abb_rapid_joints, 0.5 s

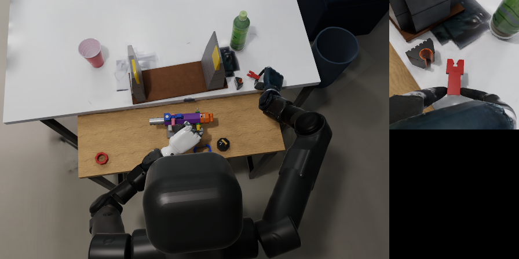R joints -72 -43 109 28 74 16 -43, 604 -320 45, 49 47 -73, 80 -58 17, 14, tips -19 98 156, -25 138 169, -25 101 110, -42 106 103, -57 111 98. L joints -25 18 -48 2 115 7 17, 407 -57 62, 69 -49 -53, -6 -77 64, 15, tips 7 96 164, 3 128 176, 26 102 112, 42 102 104, 58 110 101. Camera 7 -12 1219, 32 -2 -95, -11 -99 -1
T_ROB_R: MoveAbsJ [-71.7,-43.4,109.5,27.8,74.0,16.3,-43.2], vmax, fine, tool0;
T_ROB_R: g_MoveTo 14.1;
T_ROB_R: Set_thumb [-19.2,98.5,155.6];
T_ROB_R: Set_index [-24.5,137.9,168.6];
T_ROB_R: Set_middle [-24.8,100.7,109.6];
T_ROB_R: Set_ring [-41.7,105.6,103.0];
T_ROB_R: Set_little [-57.1,111.3,97.9];
T_ROB_L: MoveAbsJ [-24.6,17.7,-48.4,2.1,114.8,7.4,17.1], vmax, fine, tool0;
T_ROB_L: g_MoveTo 14.8;
T_ROB_L: Set_thumb [6.5,96.4,163.5];
T_ROB_L: Set_index [3.3,128.5,176.3];
T_ROB_L: Set_middle [26.0,101.9,112.2];
T_ROB_L: Set_ring [42.1,102.5,103.6];
T_ROB_L: Set_little [57.8,109.6,101.0];

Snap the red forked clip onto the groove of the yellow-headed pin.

T_ROB_R: MoveAbsJ [-73.1,-43.7,111.9,27.8,74.8,14.9,-43.3], vmax, fine, tool0;
T_ROB_R: g_MoveTo 0.0;
T_ROB_L: g_MoveTo 0.0;
T_ROB_L: Set_thumb [6.6,96.2,163.6];
T_ROB_L: Set_index [3.3,128.2,176.2];
